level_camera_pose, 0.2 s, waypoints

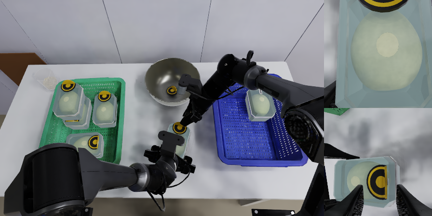R 54 609 308, -54 80 -27, 26 46 85, 36. L 9 691 211, 14 85 50, 94 5 -33, 81. Camera 728, -3 87 50, 100 4 0
R513652327446580473526546585036 L502673303514585550594505467081

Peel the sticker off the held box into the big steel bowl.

R510658326448581473528546584036 L502674303512586549595505468068
